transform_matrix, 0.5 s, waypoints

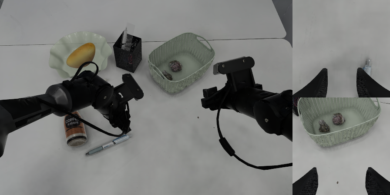R 352 -194 178, 66 20 -73, 29 -96 0, 53. L 326 63 76, 19 -15 -97, -83 -55 -8, 32. Camera 22 -14 695, 51 0 -86, 1 -100 0
right matrix: 0.693 0.295 0.658 0.352 0.214 -0.956 0.203 -0.194 0.688 0.001 -0.726 0.178; gripper: 0.053
left matrix: 0.526 -0.830 0.189 0.326 -0.820 -0.553 -0.148 0.063 0.227 -0.077 -0.971 0.076; gripper: 0.032

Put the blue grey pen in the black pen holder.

right matrix: 0.694 0.296 0.657 0.352 0.214 -0.955 0.204 -0.194 0.688 -0.001 -0.726 0.178; gripper: 0.054
left matrix: 0.426 -0.905 -0.002 0.286 -0.905 -0.426 0.002 0.058 -0.002 0.001 -1.000 0.061; gripper: 0.033
